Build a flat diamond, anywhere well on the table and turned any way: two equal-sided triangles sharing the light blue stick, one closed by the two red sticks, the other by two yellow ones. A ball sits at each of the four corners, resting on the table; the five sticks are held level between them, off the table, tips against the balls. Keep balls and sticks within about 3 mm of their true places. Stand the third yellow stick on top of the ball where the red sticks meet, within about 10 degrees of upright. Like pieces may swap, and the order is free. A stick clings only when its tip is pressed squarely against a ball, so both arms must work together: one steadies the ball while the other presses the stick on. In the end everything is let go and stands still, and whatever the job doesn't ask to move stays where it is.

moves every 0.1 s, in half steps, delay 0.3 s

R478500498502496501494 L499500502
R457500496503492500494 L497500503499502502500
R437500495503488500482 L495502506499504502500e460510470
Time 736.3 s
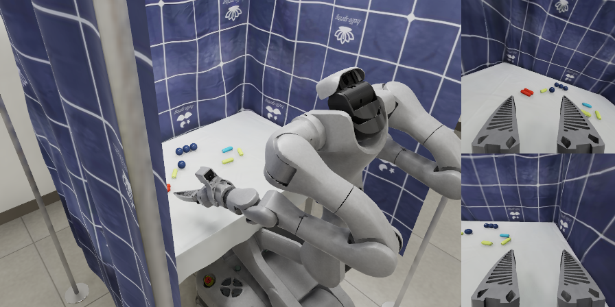C534 R564698574442540571577499563119e650652437 L462692495441534573567469568119e575653375

R427500494506486499486 L494502511499506502500e446510461
R424498495507484501495 L497502513497508503500
R450498498504488501500 L498500509499506502500
R447498498503490500487 L494502511500506503488e462510479
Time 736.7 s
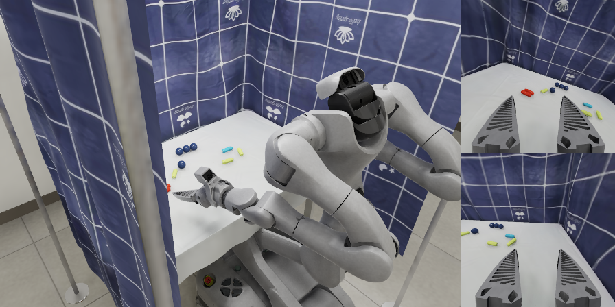C534 R553698572437539567572498569097e650658441 L461692496442534574568470567119e571654373

R433500494503486500487 L493502515499508504488e449514477
R424498495506484499494 L489502517498510506495
R446498497504490501500 L493500512497508503500
R446496497504490501487 L492502516497508503491
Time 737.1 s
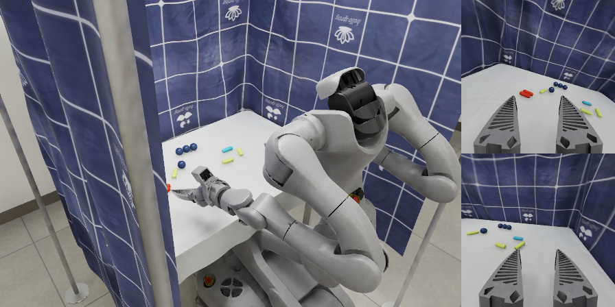C534 R541698571431537562566496575083e650666449 L460692498445534576572473564106e564657369

R434500495506486499487 L488502521496512505491
R424498495506484499494 L487502523498514506500e444524493
R449498496503490500500 L490500518499510504500e458514491
R447496498504490501487 L489500520498512506488
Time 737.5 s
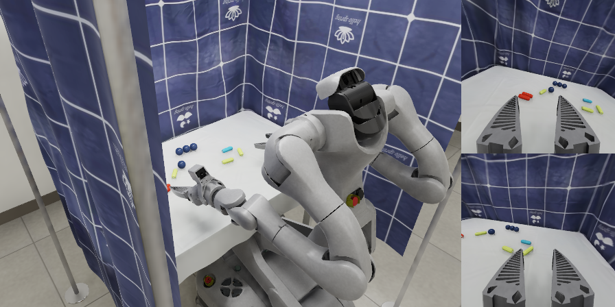C534 R529699570426535557559494580069e648674457 L457693500449534579577477560097e556661368

R433500494504486501487 L484502526496516505488
R424498495506484499494 L481504529495516506495
R447496498504490498500 L487500523498512506500
R448496501504490498490 L487500523498514506489
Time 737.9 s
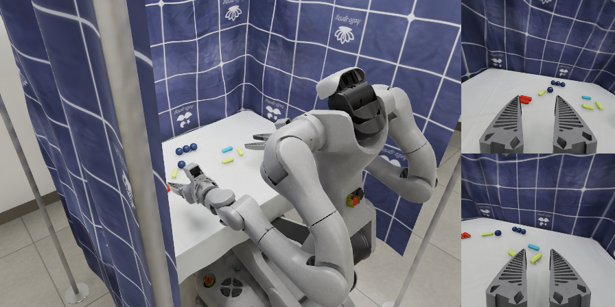C534 R517699569421534552552492585055e644681465 L454693504455534582582481553084e547664367

R433500502503486497490 L481504529495516506489
R424498505504484495495 L479504535494518508495
R447494505504488498500 L485500524498514506500
R448492509504488495487 L487500525496514505490
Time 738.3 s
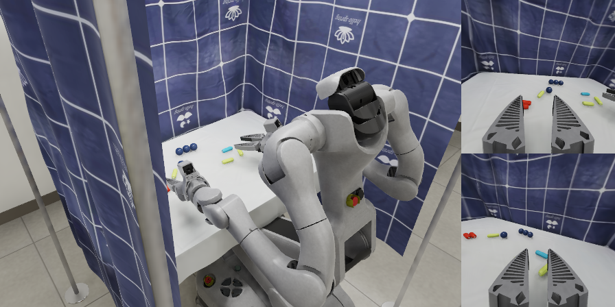C534 R505699568418534545545490589044e638687475 L451694508461535585588486545073e535668368

R436498509504486493487 L483502533495516506490
R425494513504484493495 L481502539494518508495
R449492512502488494500 L486502527495514506500
R449490518501488493500 L489502530493514505492
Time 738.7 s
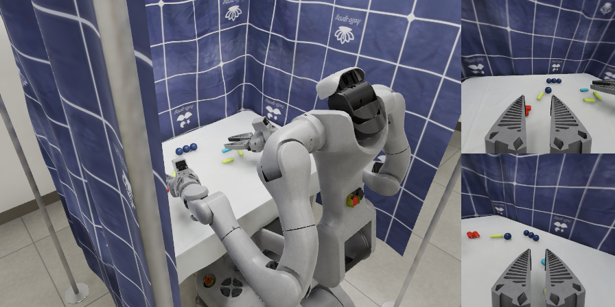C534 R493700569415536538536486592030e629692488 L448695514469536588593492536062e523670370

R436498518499486489500 L487506538493516505492
R427494526501484486500 L484504544493520505500
R448490519502488491500 L489502530495514503500
R452486527502490491500 L489502532493512505500
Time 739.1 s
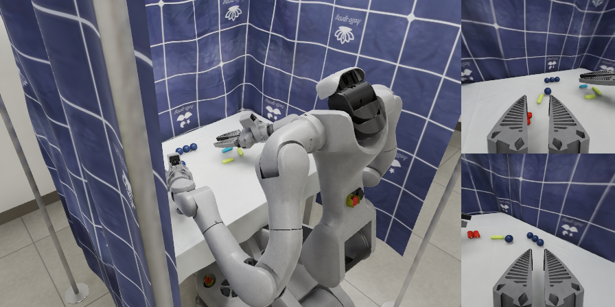C534 R481700571414542530526485595030e618694503 L445696520478539589597496526054e509670373

R440496526500486484500 L494506545492516504500
R433492538501484483500 L488504552491518505500
R453486532502490488500 L488500537495512503500
R455486533501488486500 L488498542493514502494
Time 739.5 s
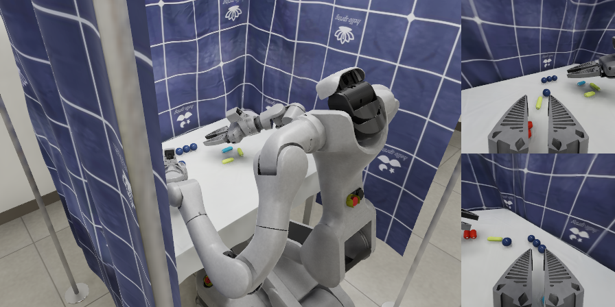C534 R470701575416550521515483597030e605691520 L444698528487543589599500515054e496668379

R443496528500482482500 L497506560489520501494
R443486544502486481500 L490498562489518504500
R450482539504484480500 L486494564490518502500
R455482533503482477500 L490498569489518501500
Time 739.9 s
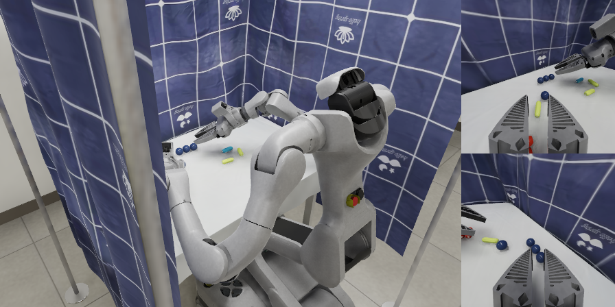C534 R459702580421560512502483598030e592681536 L444700538497549587600501503048e482664388

R466476535506486484500 L484490557492514504500
R478474526507484482500 L481486557493514505500
R489488514506478474500 L486496564490516502500
R506480515509478471500 L482486566492514504500
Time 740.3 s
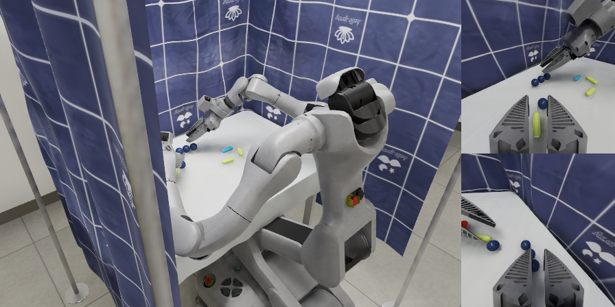C534 R452701586430571505489482598030e580665551 L444702550508556582599501489048e467657403

R521474509510478472500 L479478560495512503500
R540478502513480472500 L486482548497512503500
R553482495516480471500 L487484541497510503500
R563488490514482473500 L493490528
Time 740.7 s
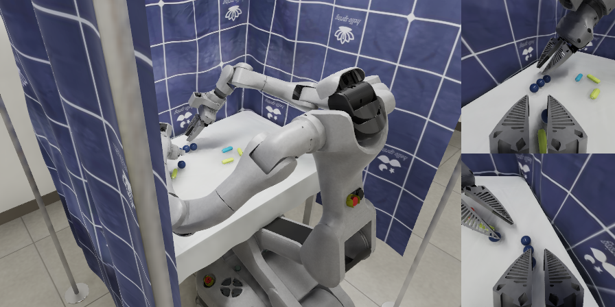C534 R454703585448585497469484594030e573650558 L444705561517563576598499478048e459651417

R566488492512484473500e509434533 L493488518
R548490495508490481500e507440526 L498496509
R545480506511494483500 L499500504
R561492498512492479500
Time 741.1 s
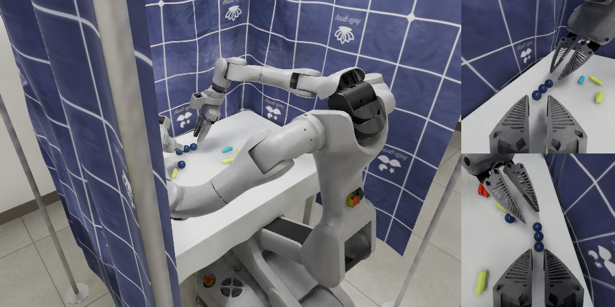C534 R468705581468595498452485586030e571639563 L443703566520564574597500474048e456648425

R559494494509492479500
R557494497508496481500e504446514
R555498499510500482500e503444513
R543488507511500486500
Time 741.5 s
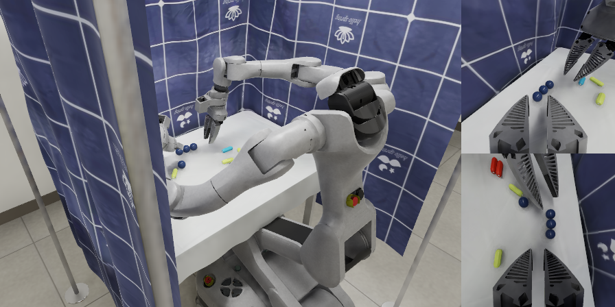C534 R479704580481598503445487582030e573630567 L443703567520564575597500474048e456648426

R536490504507500488500
R530496499505500491500
R516496500
R516498500502500494500e500466503
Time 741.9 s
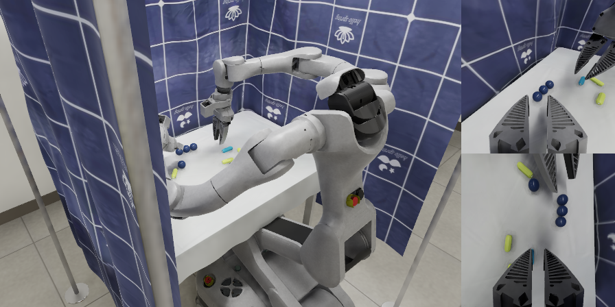C534 R489704579493599508443490581030e573622569 L443703567520564574597500474048e456648426

R520500504502502494500e499460502
R508488509504500498500
R509492505504500498500
R512498502
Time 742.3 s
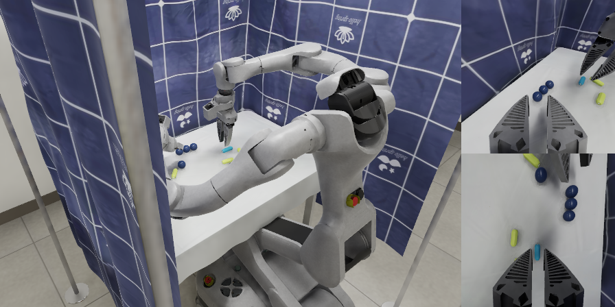C534 R494705578498600509443491582030e573619569 L443703567520564574597500474048e456648426

R512500502503500497500e498472499
R513500503502502494500e494464498
R502488507
R499492504
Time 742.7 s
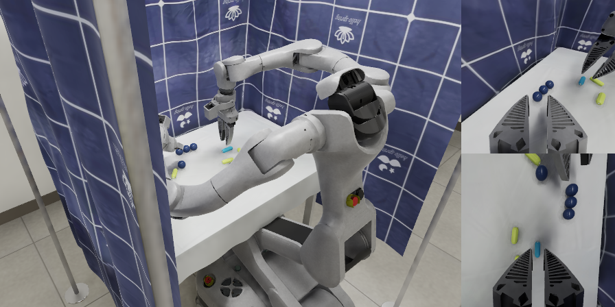C534 R497706578500600510443492582030e573615569 L443703567520564574597500474048e456648426

hold
Re500486500
Re500486500
R495494503
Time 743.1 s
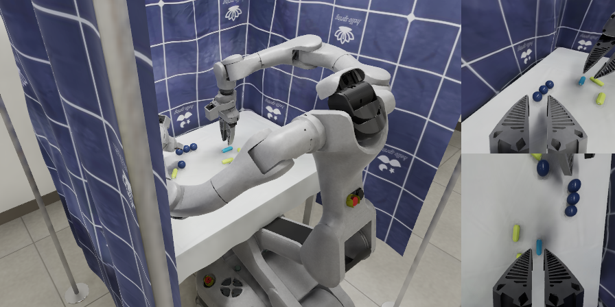C534 R497705578501599511443492582030e573612569 L443703567520564574597500474048e456648426

hold
hold
hold
hold
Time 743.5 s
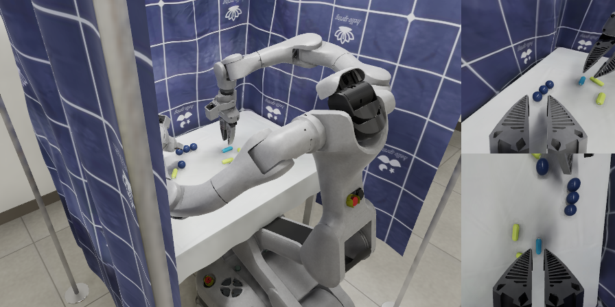C534 R497705579501599511443491582030e573611569 L443703567520564574597500474048e456648426

hold
hold
hold
hold
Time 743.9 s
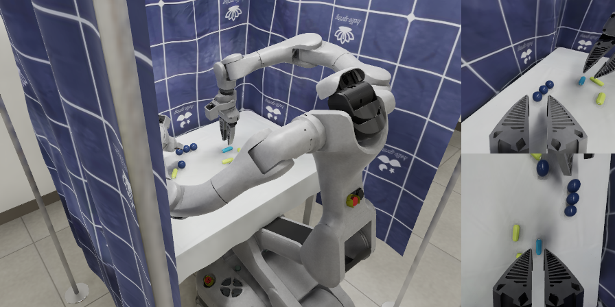C534 R497705578501599511443491582030e573611569 L443703567520564574597500474048e456648426

R500518503 L502518507
R499534504 L503538515500502500500
R502550504 L506550528
R502556504 L508548535
R503546503e497514497 L507528529
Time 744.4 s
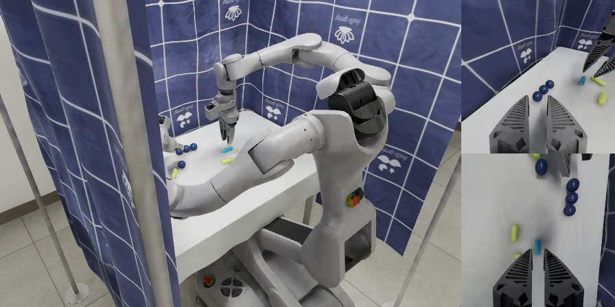C534 R496707579500599511443491582030e573612569 L443707568520564574596501473048e456649428

R506534499e497504497 L505512522
R497510500500500500479 L500502513500500500476
R497502500500500500479 L499500504500500500476
R501502498500500500492 L497498500500500500491
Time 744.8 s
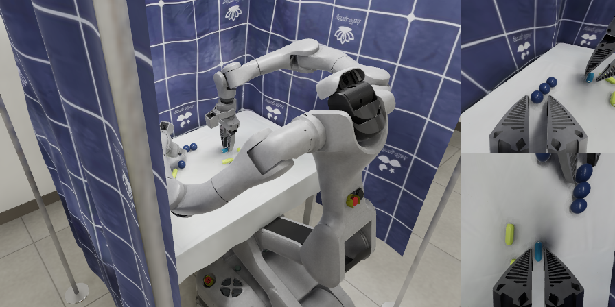C534 R497716580501599511443492582030e572616568 L445714574521564574596500473048e457652432

R501502498500500500494 L500500500500500500492
R503500500500500500494 L500500500500500500492
R503500500500500500494 L500500500500500500492
hold
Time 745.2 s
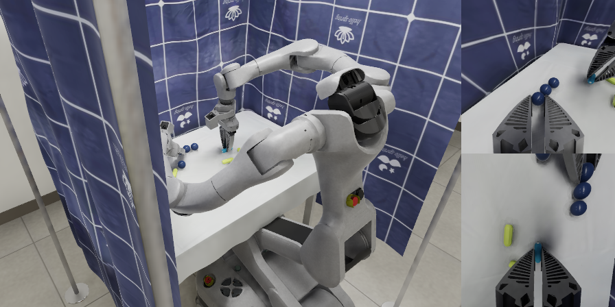C534 R496716580501599511443491582016e572616568 L444714574521564574596500473032e457652433

hold
R501488498 L500490500
R501476498 L500482500
R492452491502494501490 L503460497
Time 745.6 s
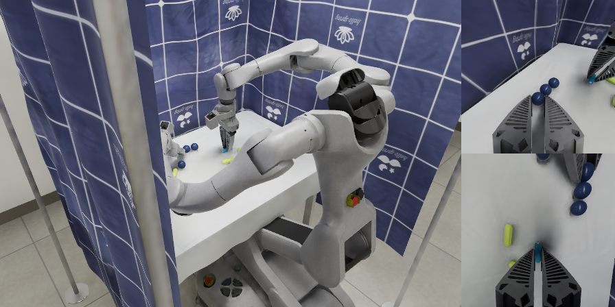C534 R496716580501599511443491581016e572615568 L444714574521564574596500473032e457651433

R484432482503488503490 L505440491500502500490
R472448471505480507490 L524450471500512500490
R464474462506474508490 L538468451500518500490
R464486465506474508490e497478497 L535482451497518500490
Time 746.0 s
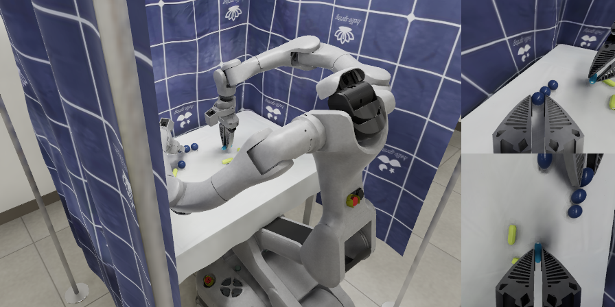C534 R495708578500599512440490579016e572611569 L445708573521564574596501472032e456650432

R462486464505474509490e497478497 L538494448497518500490
R464488462506474508490 L543494445500520500490
R466492462505474507490 L544498443498520499490
R464492462506472508490 L544500443497520500490
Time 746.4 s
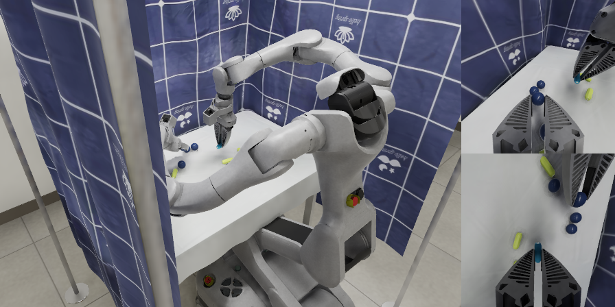C534 R489704571492598515427484567016e572606568 L452703564530565570592501460032e455646426

R465492464506474508490 L542496446498520499490
R471494466505478507490 L538496451498518499490
R479496478503484505490 L525498466500512500490e495472478
R481496482503486503490 L522498474500510500490e494468482
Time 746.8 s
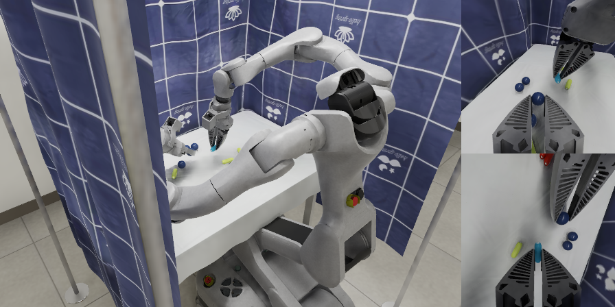C534 R482703563484597517418478552016e572605568 L461702553540566564585501447032e455643420

R480494483505486504490 L513494475499508502490
R483496483503488503490 L515492479500508500490
R486496486503490503490 L517496483500508500490
R489496488503492503490 L516498484
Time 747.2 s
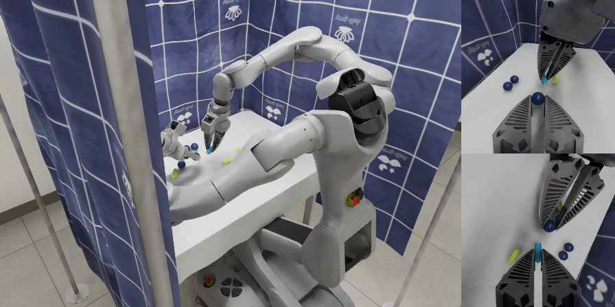C534 R478702559480596517413474543016e571604567 L465702547544567560580501440032e454639416

R492498491502492504490 L513498487500504497490e496478492
R494498495 L509498492e495474496
R494498498502496501490 L498492496
R491498495 L502492494502502501490
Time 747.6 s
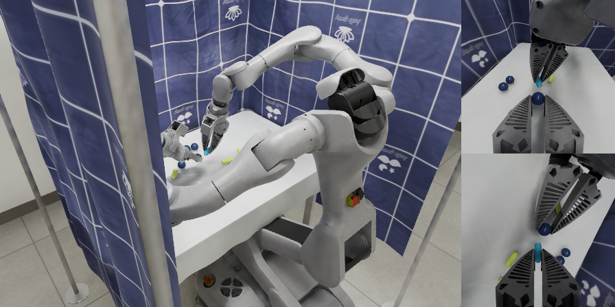C534 R476702556477596517412472538016e570603567 L469703543547567558577500437032e454637414

R492498494502494501490 L509496492
R492498494502494501490 L510496490498504499490
R495498496 L508496494
R496498499 L504496498e497486500
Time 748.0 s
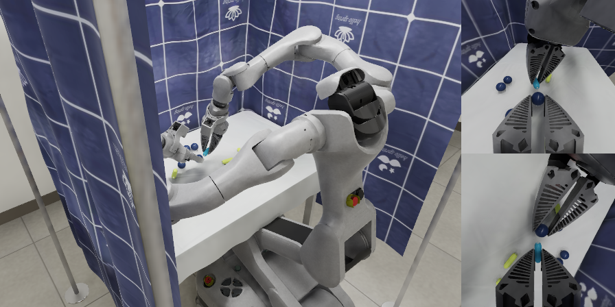C534 R475702555476596517411471535016e570603567 L469702542547567557577501436032e454634413

Le498486499
L496492502
L500494503
L503498500
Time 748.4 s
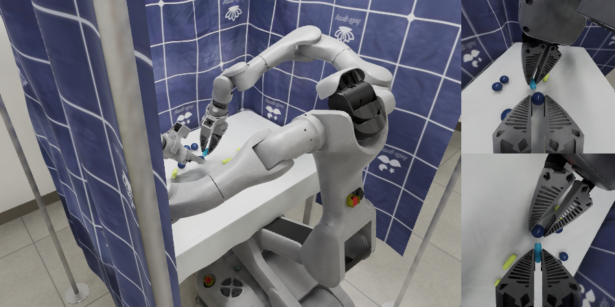C534 R475702554476596517411471534016e570603567 L470702541548567556576500435032e453633413

hold
hold
hold
hold
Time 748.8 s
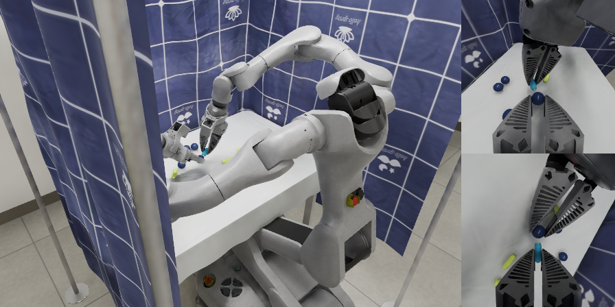C534 R474702555475595517411471534016e570603567 L470702541548567556576500435032e453633413

R499498494
R498498490
R498498493
R498498493
R498498490
R495496488
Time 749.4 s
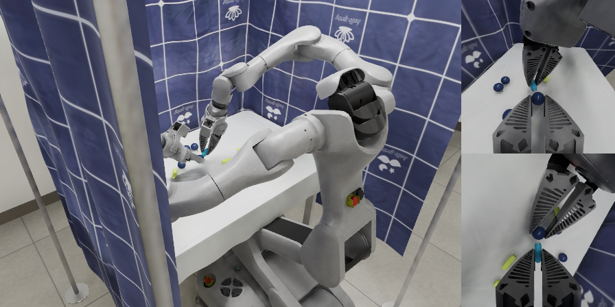C534 R474702554475595517410471533016e569603566 L470702541548567556576500435032e453633413

R496498489
R496498489
R498500490
R499500492
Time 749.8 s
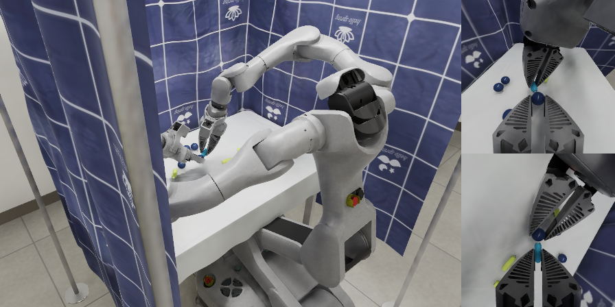C534 R473701553475595517410471533016e568603565 L470702541548567556576500435032e453633413

R501500493
R501500493
R498500493
R498500493
R499502494
R501502498
hold
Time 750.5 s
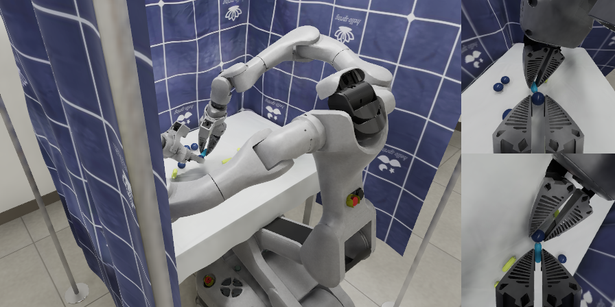C534 R473701552475595517410471533016e568603565 L470702541548567556576500435032e453633413

hold
hold
L500498500502500501517
L500498500502500501517
L500500500500500500512
